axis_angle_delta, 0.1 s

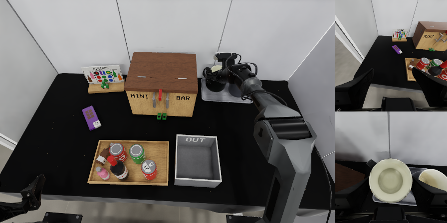R 594 -267 96, 69 3 -73, 3 -100 0, 89. L 109 319 198, 84 7 -53, 10 -99 2, 99. Camera 21 -49 638, 57 1 -82, 2 -100 0

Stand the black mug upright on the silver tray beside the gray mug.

right position: -0.3 0.1 -1.6; rotation: -0.33 0.94 -0.09 1.1; gripper: 7.9
left position: 0.0 0.0 0.0
